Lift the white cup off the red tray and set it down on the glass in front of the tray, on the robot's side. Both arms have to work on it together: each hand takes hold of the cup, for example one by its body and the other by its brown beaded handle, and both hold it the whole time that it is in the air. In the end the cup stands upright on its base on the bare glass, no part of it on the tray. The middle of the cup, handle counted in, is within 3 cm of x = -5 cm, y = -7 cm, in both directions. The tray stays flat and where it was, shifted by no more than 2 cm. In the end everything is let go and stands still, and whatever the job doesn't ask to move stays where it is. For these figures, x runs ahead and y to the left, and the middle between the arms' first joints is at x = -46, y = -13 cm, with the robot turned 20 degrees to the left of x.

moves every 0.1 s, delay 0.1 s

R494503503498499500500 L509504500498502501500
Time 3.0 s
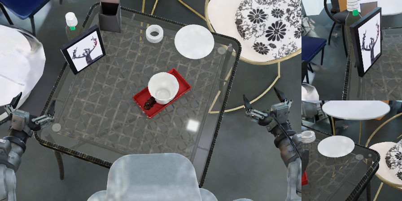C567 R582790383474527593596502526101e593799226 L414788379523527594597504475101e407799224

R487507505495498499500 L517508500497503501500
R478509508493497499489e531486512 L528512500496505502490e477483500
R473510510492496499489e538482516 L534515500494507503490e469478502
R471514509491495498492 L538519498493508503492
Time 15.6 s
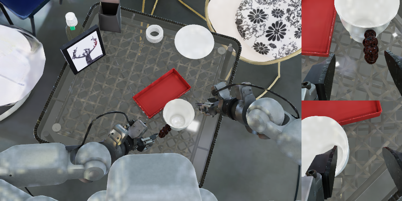C567 R542818382459580543587520546049e637738286 L498819360550570551572499431050e371756313

hold
hold
hold
hold
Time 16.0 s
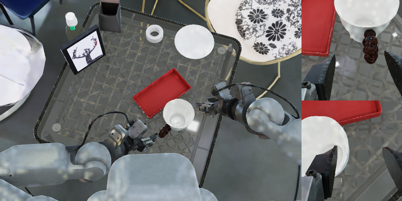C567 R542818382459580543587520546049e637738286 L498819360550570551572499431050e371756313

done
